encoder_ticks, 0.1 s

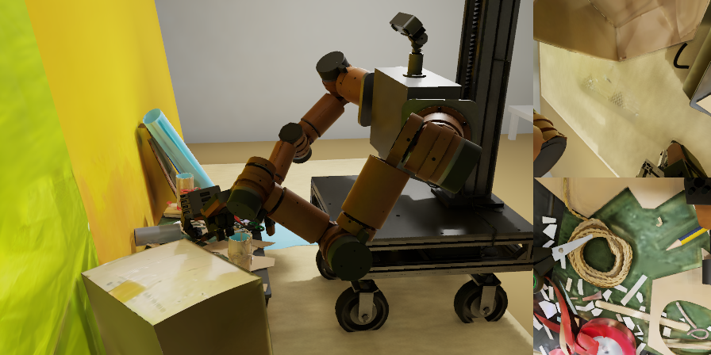R joints 146 -95 -18 22 -21 -52 -60, 614 -144 5, -3 -6 -100, -89 46 0, 10, tips -96 -83 139, -79 -90 137, -55 -104 134, -38 -90 42, -19 -109 35. L joints -116 -79 -112 97 -50 -93 -139, 447 224 184, -51 31 -80, 76 -27 -59, 151, tips -95 46 167, -181 205 114, -158 229 110, -37 91 42, -19 109 34. Camera 561 1713 911, -10 -93 -34, -99 10 0
3706,970,1839,2301,1810,1459,1366,10,-96,-83,139,-79,-90,137,-55,-104,134,-38,-90,42,-19,-109,35,733,1148,771,3157,1475,985,462,151,-95,46,167,-181,205,114,-158,229,110,-37,91,42,-19,109,34

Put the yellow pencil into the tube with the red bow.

3705,985,1849,2331,1798,1447,1362,10,-96,-83,140,-79,-90,137,-55,-105,134,-38,-91,42,-19,-109,35,733,1148,771,3157,1475,985,462,150,-94,47,167,-181,205,114,-158,229,109,-37,91,42,-19,110,34
